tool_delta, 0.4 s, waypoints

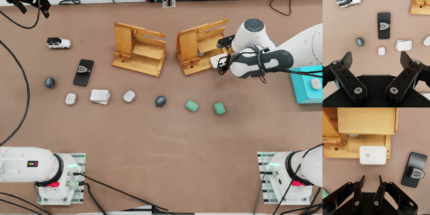R 314 982 530, -1 100 3, 95 0 32, 50. L -487 626 585, -6 100 -4, 97 5 -22, 88. Camera 1045, -3 95 32, 100 3 0

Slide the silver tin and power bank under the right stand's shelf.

R523502535500500500499
